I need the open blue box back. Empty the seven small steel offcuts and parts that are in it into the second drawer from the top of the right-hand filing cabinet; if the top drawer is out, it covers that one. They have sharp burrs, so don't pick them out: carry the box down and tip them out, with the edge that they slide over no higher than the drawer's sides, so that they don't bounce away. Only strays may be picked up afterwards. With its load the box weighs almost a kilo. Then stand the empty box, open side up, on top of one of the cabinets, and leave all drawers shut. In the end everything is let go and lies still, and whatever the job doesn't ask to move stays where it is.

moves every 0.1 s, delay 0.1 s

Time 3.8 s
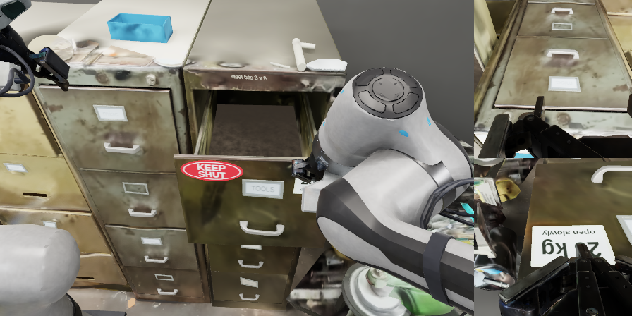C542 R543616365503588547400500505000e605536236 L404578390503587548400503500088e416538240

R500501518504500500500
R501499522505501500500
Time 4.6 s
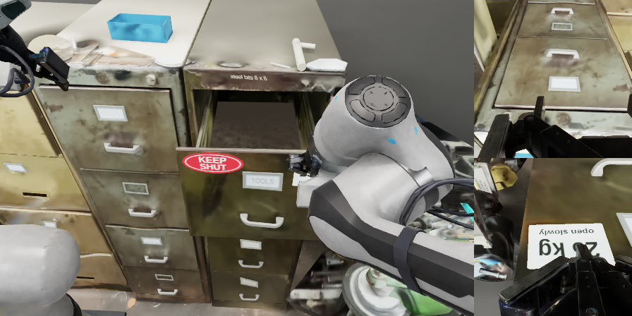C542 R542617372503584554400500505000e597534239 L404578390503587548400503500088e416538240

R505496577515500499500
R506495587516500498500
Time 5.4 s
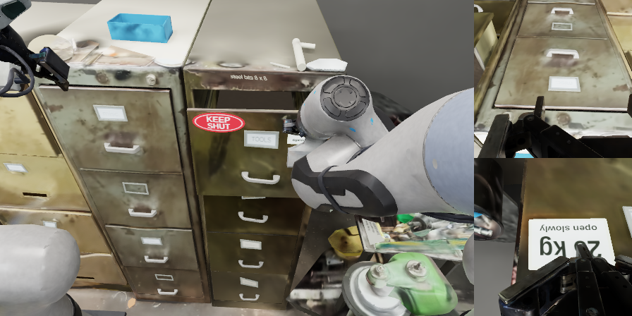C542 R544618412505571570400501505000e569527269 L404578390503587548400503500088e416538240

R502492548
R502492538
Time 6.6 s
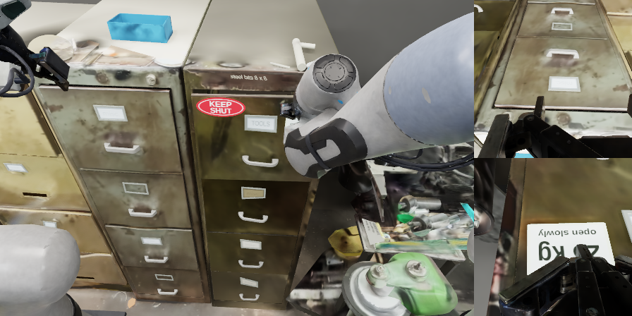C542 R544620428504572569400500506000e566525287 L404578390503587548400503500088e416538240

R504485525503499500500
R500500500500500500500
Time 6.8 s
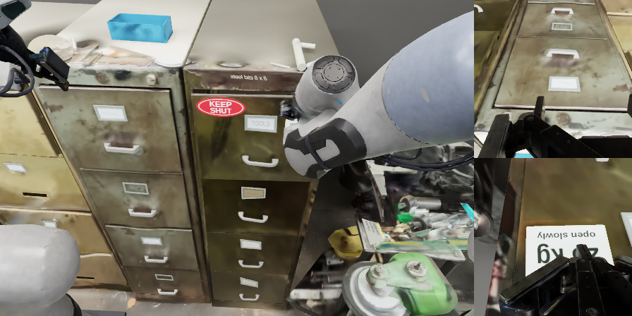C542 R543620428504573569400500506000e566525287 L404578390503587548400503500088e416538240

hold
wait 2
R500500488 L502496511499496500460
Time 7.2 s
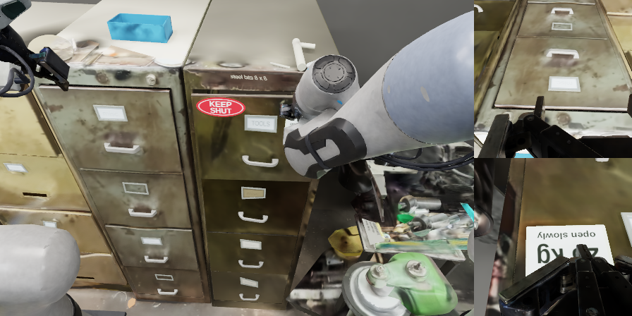C542 R543620428504573569400500506000e566525287 L404578390503587548400503500088e416538240

R499500475 L505492523497492499460
R497503467496496500540 L509486542495485499460
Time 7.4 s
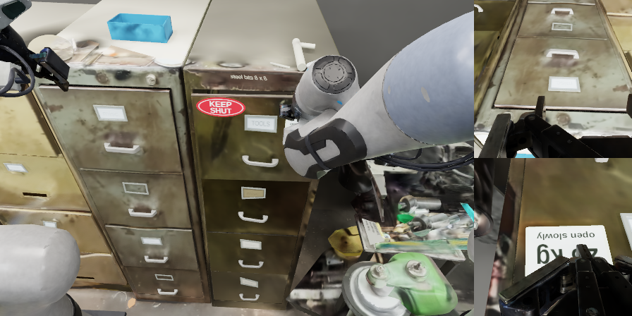C542 R543620427504573568400500505000e566525286 L404578390502588548400503499079e416538241

R497506464493493501540 L513481559493481499465
R496512473488489502540 L516480572493478499480
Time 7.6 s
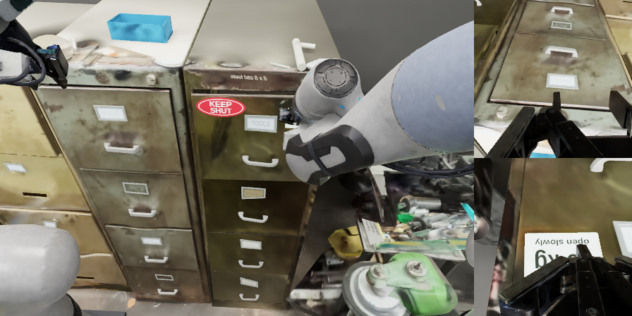C542 R542621422502573568400500503006e568524283 L405576394499588547400504492051e417533245

R495518482483484502530 L518481580493476499491
R492525490480481503518 L519483582494476499500
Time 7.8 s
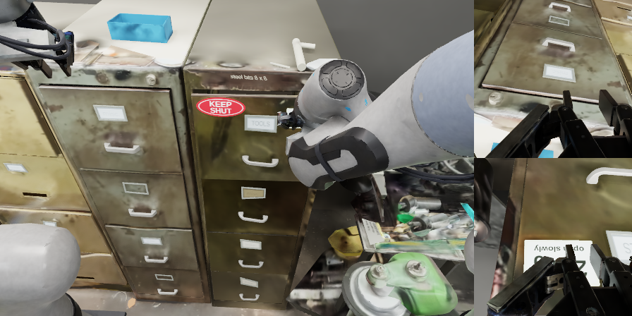C542 R541621418499576565400501498030e572522282 L408573403494590544402503480036e420526255

R489529494478479503506 L519484582495475499500
R485531495477478503500 L518483577497475500500
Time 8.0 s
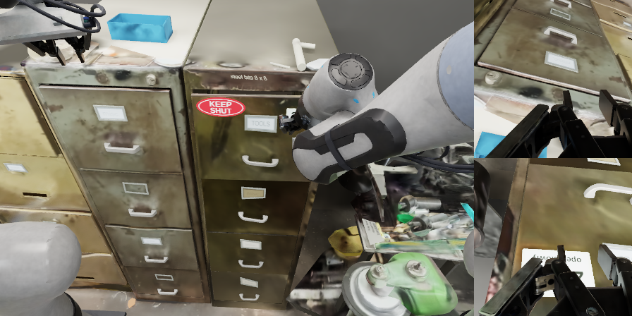C542 R542624416495581558401501490042e579518287 L411572415490591540405504468036e423519268

R481530496478477502500 L516483572499474501500
R480527495480477500500 L517483566500474501500
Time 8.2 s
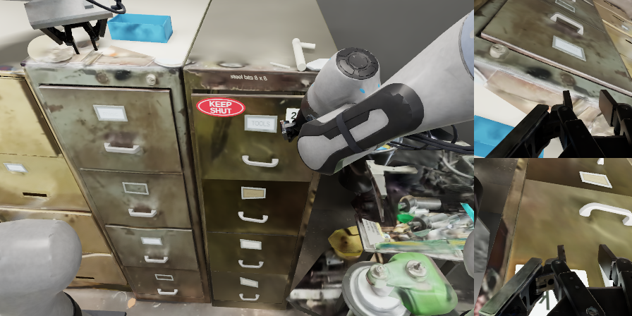C542 R541629415489587548402500480042e586515296 L414570426485591538410504456036e425515281

R480525493482477497500 L517482563502474502500
R483524493486477492500 L517483559504475502500
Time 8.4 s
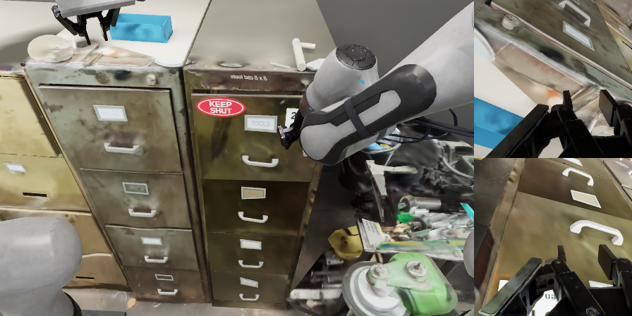C542 R539634413486591538405499468042e594514305 L417569436480591536417504445036e425513291

R484524492490479489500 L518484557505475502500
R483529493494481487500 L517486553507476502500
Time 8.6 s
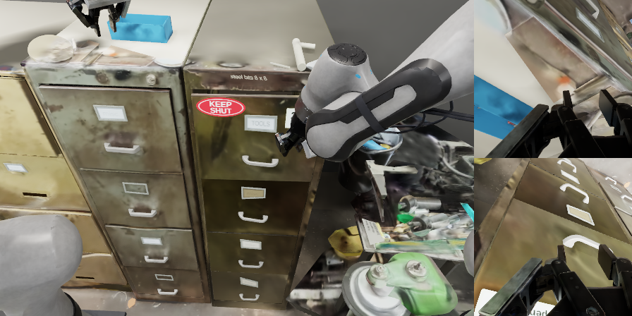C542 R537638411487594531410502456042e600514313 L420567444474590536424504435036e424512301

R482534492497483484500 L517486551508476502500
R480541494501484482500 L517487549510476501500
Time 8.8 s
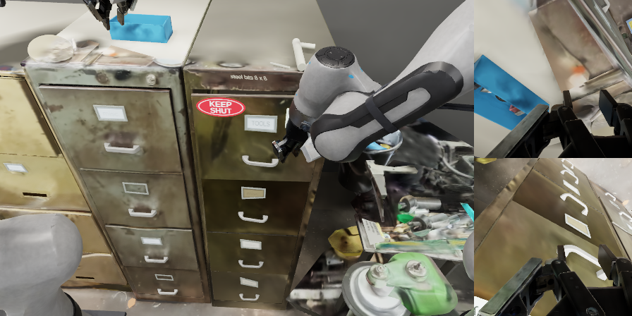C542 R536643410491596527415507447042e605516321 L423565451468588536433506426036e423512309

R479545497504485481500 L517488547511477501500
R479551501508486481500 L517490544512477501500
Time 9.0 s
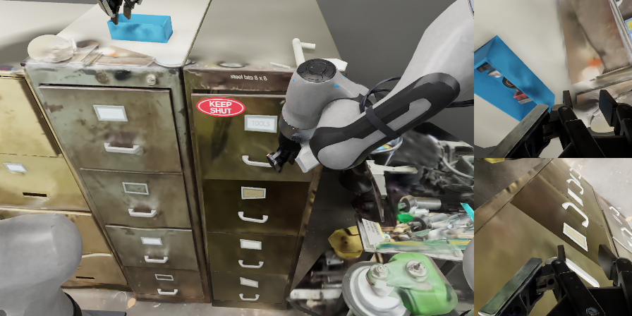C542 R533650407498596528422516440042e605519328 L426564458463585536442509419036e421513317

R479555505510487482500 L518491542512478501500
R479560508513487483500 L517495540511479502500
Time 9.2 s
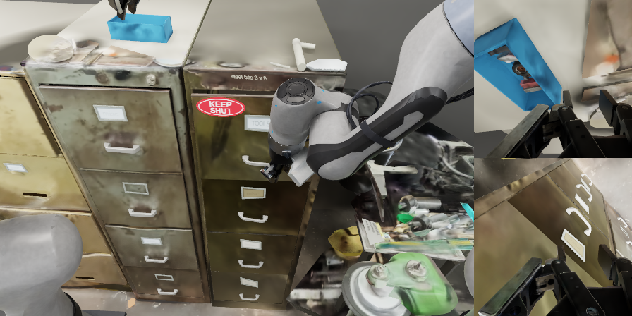C542 R531657406505595532429526434042e602523335 L428563464458583537452514414036e420515325

R478563510515487484500 L516498539510480502500
R478565512517487485500 L509507537505483502500
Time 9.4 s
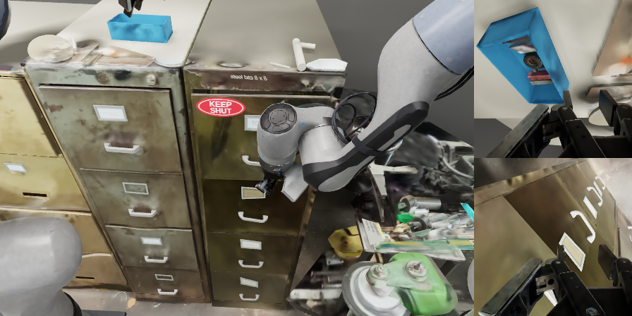C542 R528666406511591539437537431042e597528341 L430563469453580537461519410036e420518332

R477567513518488487500 L502515535500486502500
R478567514520488488500 L495519533497489502500
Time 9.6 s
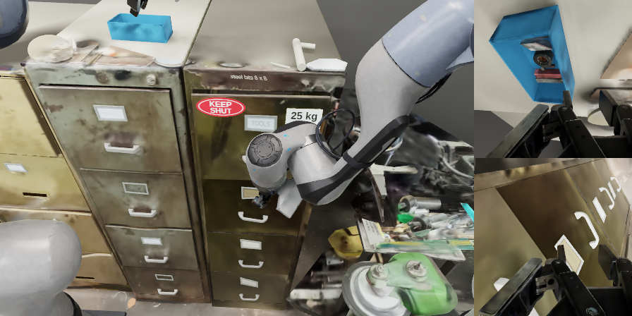C542 R526677406515587548446547431042e591534347 L432565473449578535468520408036e420522339

R479567514520487490500 L492521531495490503500
R480566513521487491500 L494513523497493502500
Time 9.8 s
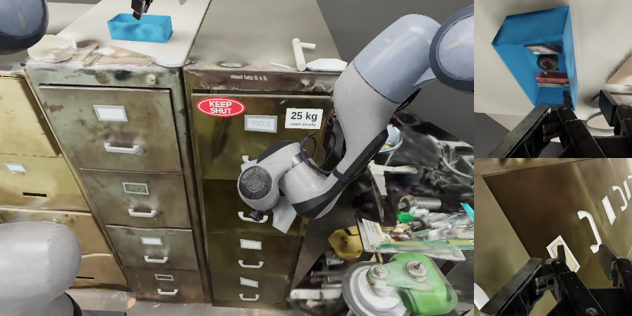C542 R524687407516580557454557432042e584542352 L431569477447579531472518406036e421526347

R481566513522486493500 L498504515499495501500
R482564512522486494500 L500496507500497501500
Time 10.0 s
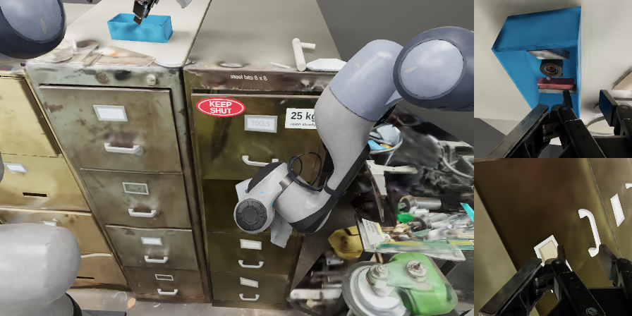C542 R522697407516573566462566435042e577551355 L430573481446579527475515404036e422530352

R483563511523485495500 L499490502501498502500
R485560510522485496500 L498488500501498503500
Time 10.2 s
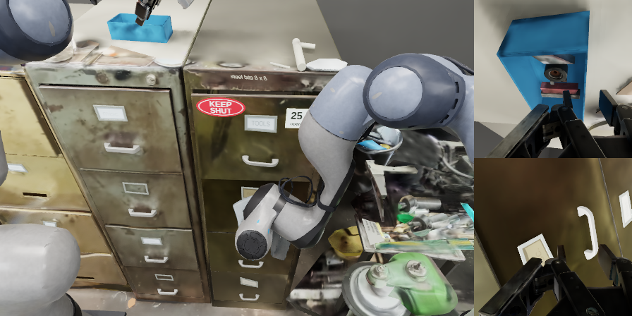C542 R520707408512565575470574440042e570561357 L431573482446580526476515404036e422532354

R486558509522485497500 L498490499501499503500
R488548508519487499500 L499494500
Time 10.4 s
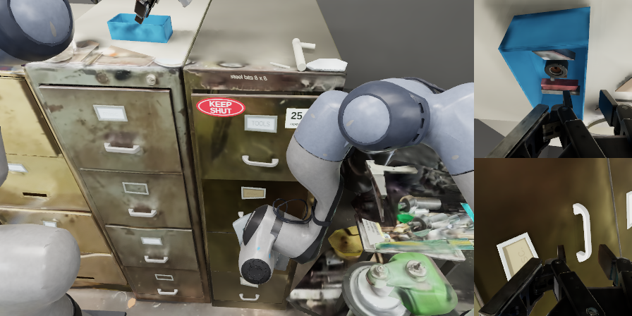C542 R519716409508556582477581447042e563571357 L430572482445579526476515404036e423532354

R488540507517489500500
R489523507511493501500
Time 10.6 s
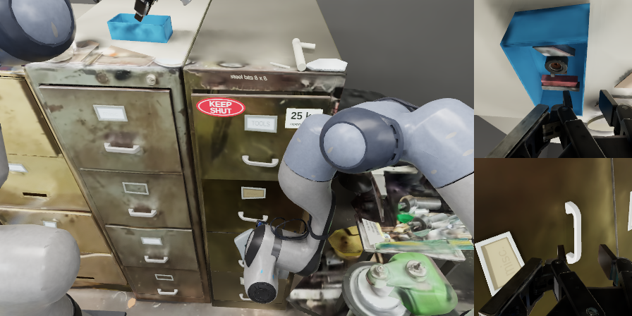C542 R519725409502549587481586453042e558580356 L430570482444579526476516404036e423532354

R490509507507496501500 L499502501
R491498508504498501500
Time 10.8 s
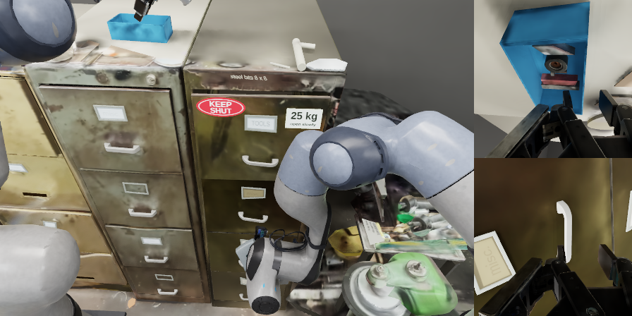C542 R518730408500544590483588456042e556587355 L430570482444578526476515404036e423532354

R492492508503498502500
R494492507503498501500
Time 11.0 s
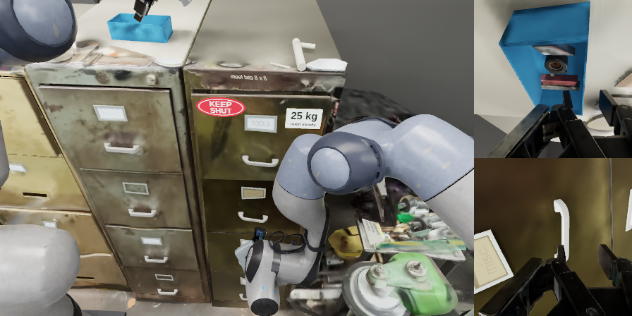C542 R518731409500544590483589457042e555588354 L430571482444578526476515404036e423532355

R496493505503498501500
R498494503
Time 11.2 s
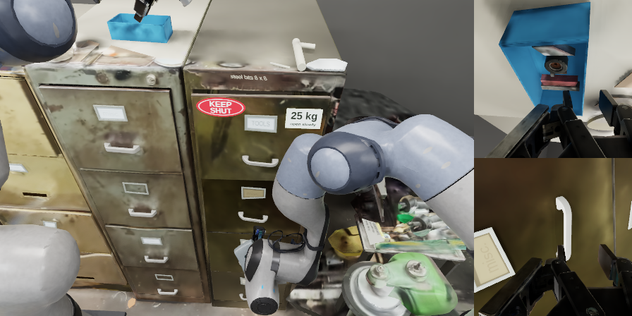C542 R517730410499543590483589458042e555588354 L430571482444578526476515404036e423532355

R498495501
R499497500
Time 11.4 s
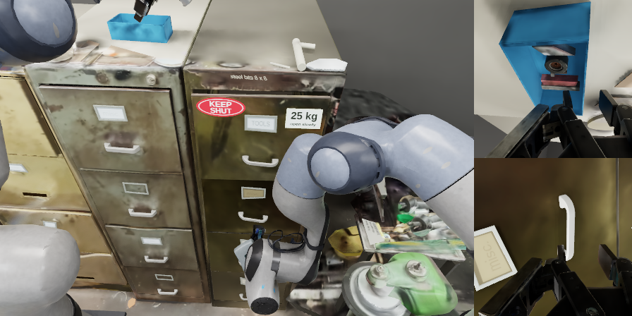C542 R517729411498542591483589459042e555588354 L430571482444578526476515404036e423532355

R499498499
R500498499
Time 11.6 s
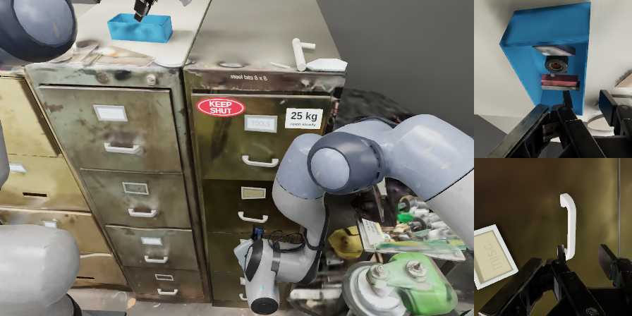C542 R516729411498541591483590459042e555588354 L430571482444578526476515404036e423532355

hold
hold
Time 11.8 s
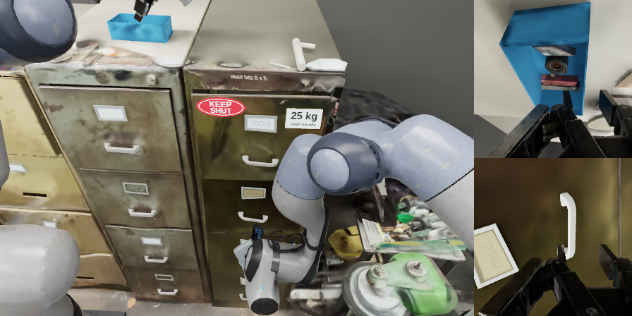C542 R516729411498541591483590459042e555588354 L430571482444578526476515404036e423533355

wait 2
R501506507 L497507500498498500500
R500513515 L494513501496496501500
R499518524 L491520501494494501500
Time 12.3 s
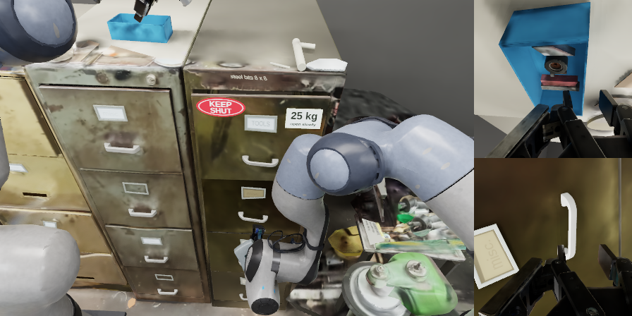C542 R516729411497540591483590460042e555588354 L430571482443578525477514404036e424533355

R498524530 L491523503493493502500
R498528532 L492523504494493502500
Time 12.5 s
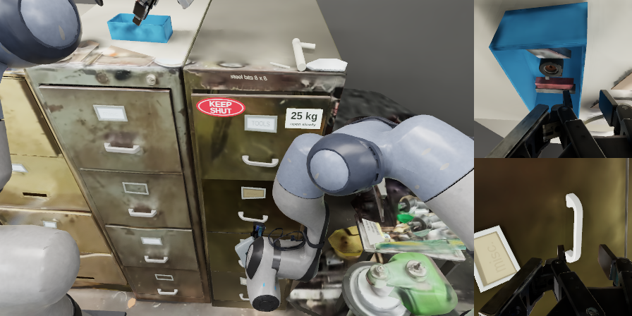C542 R517729415497539592483590461042e555589354 L428574481442579521480511403036e424535357

R498531532 L493521505494493501500
R499530528497501500500 L495515504496495501500
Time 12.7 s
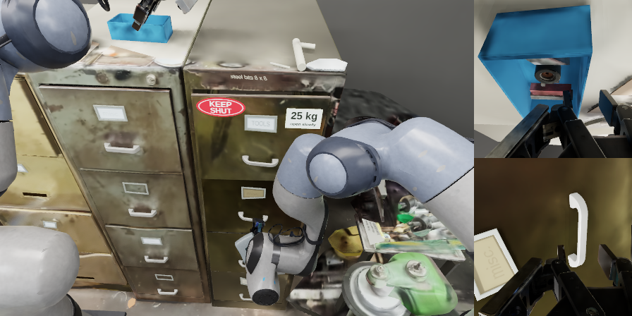C542 R516730419497539592483590461042e556591355 L427578482440579516483508402036e425538360

R500528526497501499500 L495510503498497500500
R500524521497501499500 L497504502
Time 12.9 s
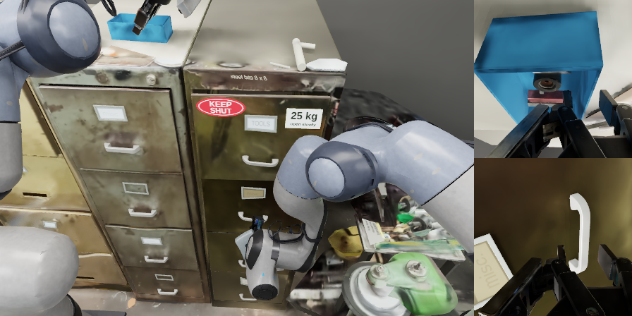C542 R516732423496539592482590461042e556593355 L426581482440579513486506401036e426541363

R500521518497501498500 L497499500
R501515513497500498500 L498497499
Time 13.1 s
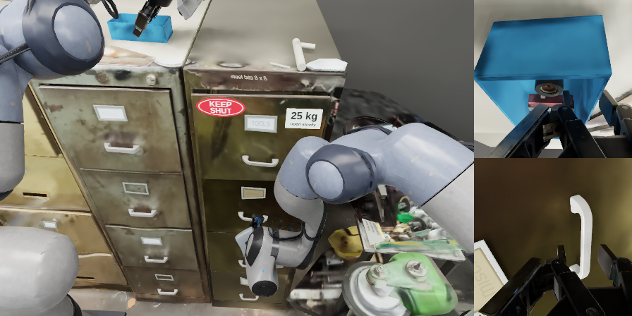C542 R516733426497539592481590461042e557595356 L426582483440579513487505401036e427542364

R501511510497500498500 L498497499
R501511507497500498500 L498498498
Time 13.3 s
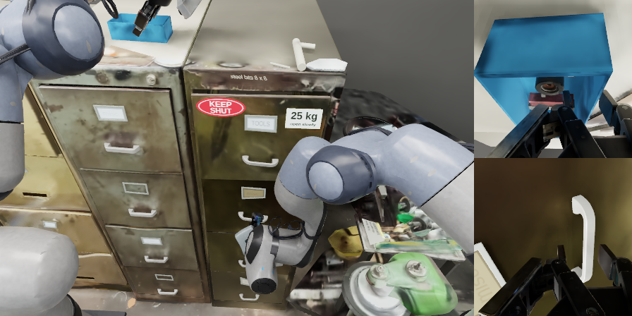C542 R516734428497539592481590461042e557596356 L426582483440579513487506401036e427542364

R501511505497500498500 L499499498
R501512504497500498500 L499499498
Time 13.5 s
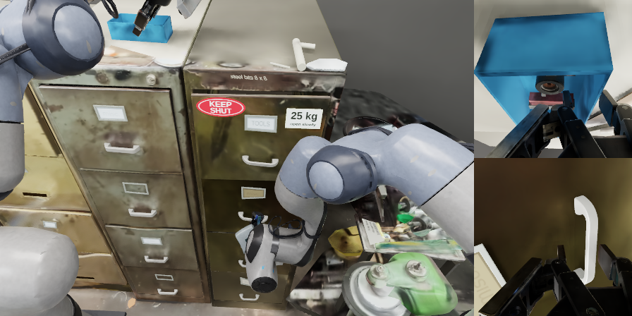C542 R516734428497539592481590462042e558596356 L426582483440579513487506401036e427542364

R501512503496500498500 L499499498
R501512503496500498500
R501512503497500498500
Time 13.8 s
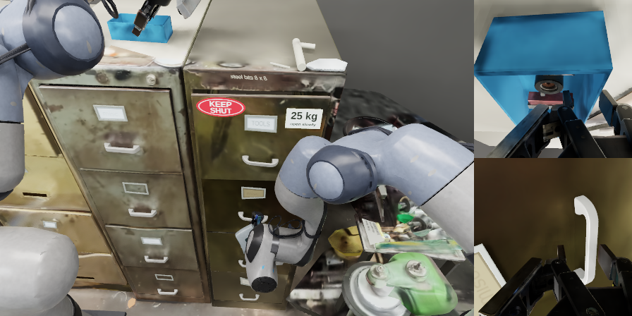C542 R516734428497539592481590461042e558596356 L425582483440579512487506401036e427542364

R501510503498501498500
R500509502
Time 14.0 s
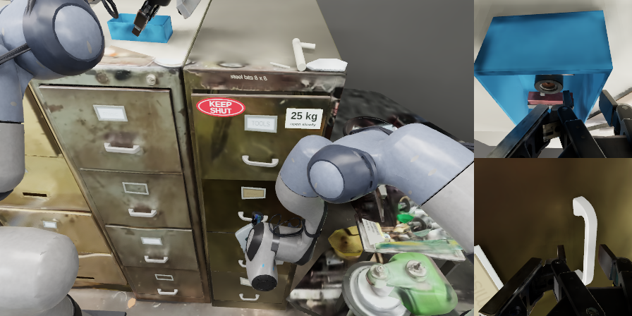C542 R516734429497540591482590460042e558596357 L425582483439579512487506401036e427542364

R499507500
R499505498
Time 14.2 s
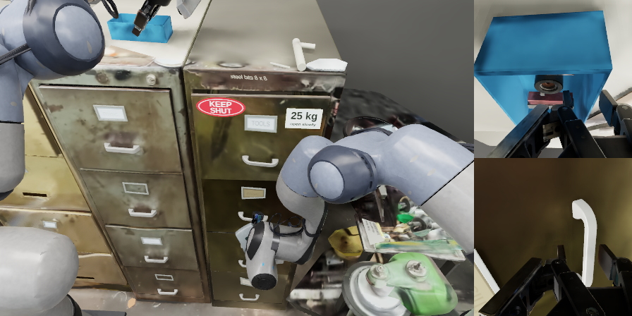C542 R517736430497541591483590459042e559597357 L425582483439579512487506401036e427542364

R499502498
hold
